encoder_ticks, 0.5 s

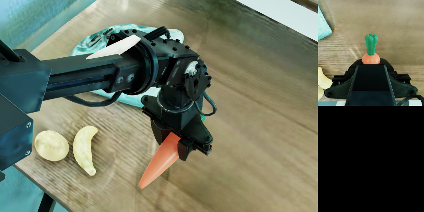R joints -1 16 20 1 52 -3, 320 -4 55, 2 0 -100, 2 -100 0, 26. Camera 54 -207 595, 44 38 -81, 65 -76 0
2042,2231,2276,2057,2643,2015,26

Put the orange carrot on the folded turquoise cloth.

2222,2465,1858,2051,2833,1717,0
